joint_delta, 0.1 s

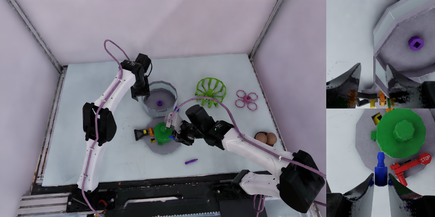R joints 40 73 45 -21 -22 -25, 217 -66 115, 24 67 -70, 95 -31 2, 17. L joints -27 141 135 -71 -8 -30, 452 86 87, 27 1 -96, 7 -100 1, 36. Camera -91 5 923, 49 -2 -87, -7 -100 -1

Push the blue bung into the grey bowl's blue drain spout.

R413552559458441422486 L500507487520500508499
